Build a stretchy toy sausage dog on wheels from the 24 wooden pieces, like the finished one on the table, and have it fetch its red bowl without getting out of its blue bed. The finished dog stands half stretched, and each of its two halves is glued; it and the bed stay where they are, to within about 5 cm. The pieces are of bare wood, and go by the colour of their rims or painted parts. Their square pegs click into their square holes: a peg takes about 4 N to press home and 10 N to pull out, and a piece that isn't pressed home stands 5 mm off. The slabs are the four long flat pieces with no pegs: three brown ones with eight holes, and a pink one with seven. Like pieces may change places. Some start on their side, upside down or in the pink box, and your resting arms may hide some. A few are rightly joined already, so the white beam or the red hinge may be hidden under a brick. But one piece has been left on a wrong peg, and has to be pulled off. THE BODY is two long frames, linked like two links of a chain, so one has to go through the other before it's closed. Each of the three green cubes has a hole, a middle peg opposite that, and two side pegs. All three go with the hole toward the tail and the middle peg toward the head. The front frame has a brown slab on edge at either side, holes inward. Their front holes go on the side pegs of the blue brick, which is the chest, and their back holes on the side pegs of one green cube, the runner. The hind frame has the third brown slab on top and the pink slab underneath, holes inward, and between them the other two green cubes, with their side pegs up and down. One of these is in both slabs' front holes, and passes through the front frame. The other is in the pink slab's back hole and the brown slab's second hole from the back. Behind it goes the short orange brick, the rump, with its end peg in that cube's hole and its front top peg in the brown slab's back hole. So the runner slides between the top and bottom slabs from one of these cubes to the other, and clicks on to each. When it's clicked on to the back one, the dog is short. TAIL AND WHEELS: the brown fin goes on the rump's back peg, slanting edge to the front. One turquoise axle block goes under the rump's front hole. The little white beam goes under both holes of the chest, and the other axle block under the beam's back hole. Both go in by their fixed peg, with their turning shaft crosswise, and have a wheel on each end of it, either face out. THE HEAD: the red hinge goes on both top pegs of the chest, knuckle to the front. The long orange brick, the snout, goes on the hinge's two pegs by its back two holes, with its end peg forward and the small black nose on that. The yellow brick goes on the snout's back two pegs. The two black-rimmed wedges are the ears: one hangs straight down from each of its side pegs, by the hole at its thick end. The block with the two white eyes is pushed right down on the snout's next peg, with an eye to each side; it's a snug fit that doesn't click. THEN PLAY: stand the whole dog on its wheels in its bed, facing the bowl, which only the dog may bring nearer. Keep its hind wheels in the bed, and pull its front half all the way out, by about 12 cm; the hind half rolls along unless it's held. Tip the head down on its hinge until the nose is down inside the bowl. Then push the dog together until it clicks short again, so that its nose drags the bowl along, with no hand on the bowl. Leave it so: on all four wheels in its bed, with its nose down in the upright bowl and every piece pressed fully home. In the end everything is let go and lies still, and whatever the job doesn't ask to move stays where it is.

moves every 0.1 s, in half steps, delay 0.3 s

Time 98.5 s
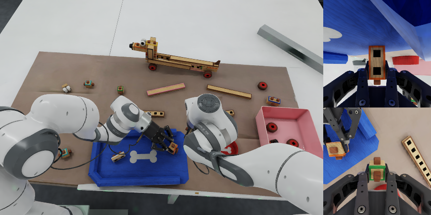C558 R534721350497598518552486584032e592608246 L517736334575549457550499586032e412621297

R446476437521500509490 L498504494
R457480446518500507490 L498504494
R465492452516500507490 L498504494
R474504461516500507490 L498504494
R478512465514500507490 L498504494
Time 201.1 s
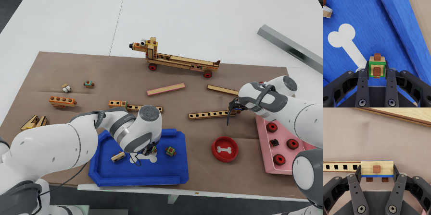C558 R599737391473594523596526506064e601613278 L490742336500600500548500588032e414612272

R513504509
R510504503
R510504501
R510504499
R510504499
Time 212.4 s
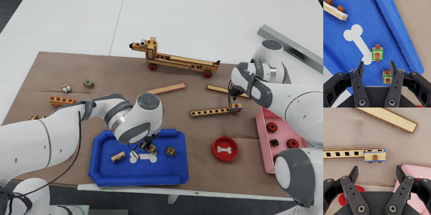C558 R602716394503600500599498510081e592614280 L490723336500600499548501588057e403610269

hold
hold
hold
hold
hold
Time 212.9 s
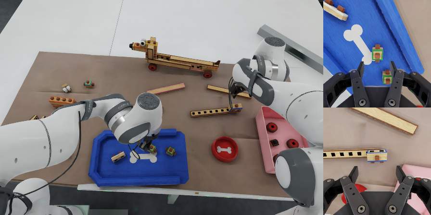C558 R600714394500600500599500510081e593614280 L490723336500600500548501588057e403610269

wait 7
R502520496500500500460
R504534494500498502460
R504544494500498502460
R504544498502496502460
R502532500504498500460
R498524502504498500460
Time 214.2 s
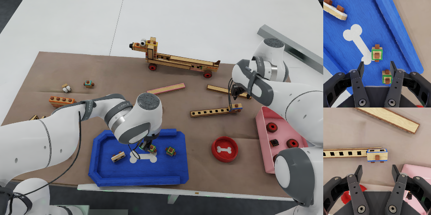C558 R601716394500600499599500510058e592615280 L490723336500600500548500588057e403610269

R496520502504498502474
R496518504504498502489
R498520504
R500522504
R500520504
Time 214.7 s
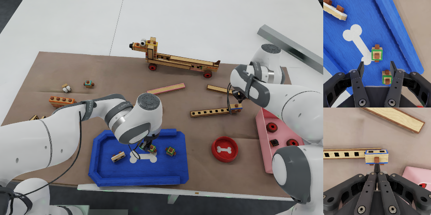C558 R601722393500600498599500511001e592615282 L490724336500600500548500588057e403610269

R498514504
R498508504
R498504504
R498502504
R498502504
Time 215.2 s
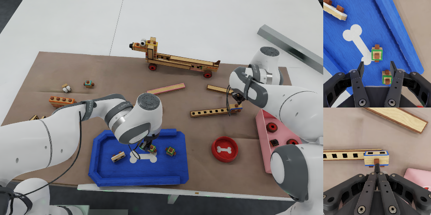C558 R601725393500600498599500511000e591616283 L490724336500600500548500588057e403610269

hold
hold
hold
R498506500
R498510500
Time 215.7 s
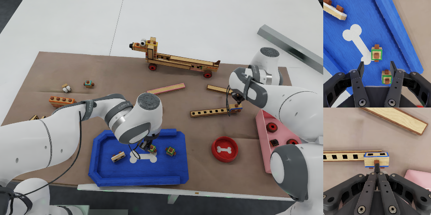C558 R601725393500600500599500512000e591616283 L490723337500600500548500588057e403610269

R498512498
R500516500
R500518500
R500514502
R502514502
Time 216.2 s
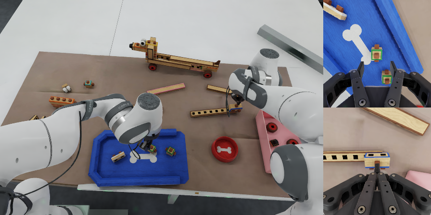C558 R601726393499600500599500512000e591616283 L490723337500600500548500588057e403610269

R502514504
R502512504
R502508504
R500506504
R500504504
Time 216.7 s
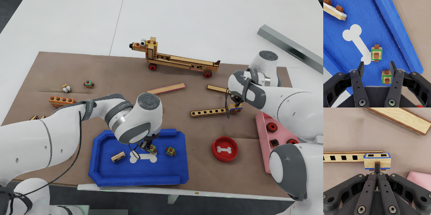C558 R601729393499600500599501512000e591616283 L490723337500600500548500588057e403610269

R500502504
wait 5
R500498506
R503496510
R506500508
R512502503
R510508495
R505512488
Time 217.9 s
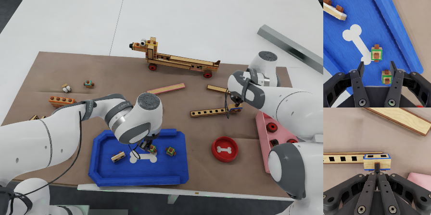C558 R601730393499600500599501512000e591616284 L490723337500600500548500588057e403610269

R501514486
R497518484
R493516484
R487516487
R493514486
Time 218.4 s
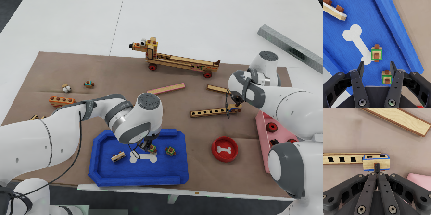C558 R602730394499600501599501512000e591617284 L490723337500600500548500588057e403610269

R501514488
R505518484
R505522480
R505526476
R503522478
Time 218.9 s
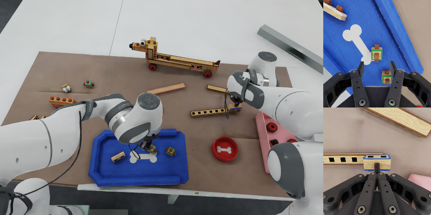C558 R601730394499600501599501513000e591617284 L490723337500600500548500588057e403610269

R501518482
R501518482
R501518482
R501518482
R501518482
R501518482
R501518482
R501518482
R501518482
R501518482
R501518482
R501504490
R500488498500500500499
R500460498 L478472497
R500430498 L458442496
R481416485494494496540 L432434496
R466408468490488493540 L410432495
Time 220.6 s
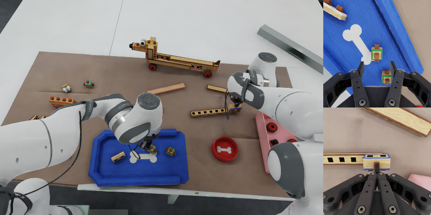C558 R601731394499600501599501512000e591617284 L490723337500600499548501588057e402610269

R457414456487482489540 L397442492
R443434445485480485540 L391456486504502496500
R432452440483480483530 L391468480506504496500
R428466434483482481518 L393474478506504498500
R453474449487488483506 L419482479506504498500
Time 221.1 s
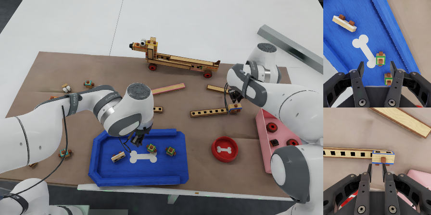C558 R596722394499600498598501518024e591616282 L481715338498600497547503588057e395609268

R455478449489488483500 L419482479506504498500
R455478447489486481500 L415482481506504498500
R447476441487484479500 L405482483508502500500
R459476452491490482500 L423484484508502498500
R455474453491488480500 L419482485508502498500
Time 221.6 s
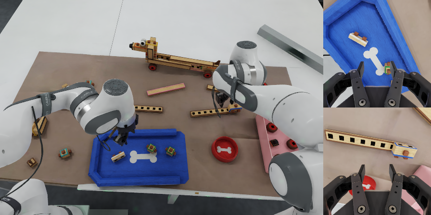C558 R582718386505599489595499531054e589615280 L466710337499600497547503588057e380611262

R457476452491488480500 L415480483508504498500
R449476447489484479500 L405480483508504498500
R464478458493490480500 L423484484508502498500
R460480460493488478500 L421484485510502497500
R458482460491486478500 L417484485510502497500
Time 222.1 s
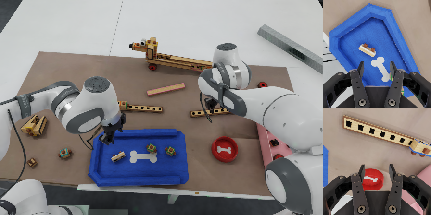C558 R568718377511597481591498542054e585615279 L452707336499600496547504588057e369613256

R449482457489484477500 L407484485510502499500
R464484470493488476500 L425488486508502500500
R462486472493488476500 L421486487510502497500
R458488470493486474500 L417486487510502497500
R450486465491484475500 L407486487510502499500
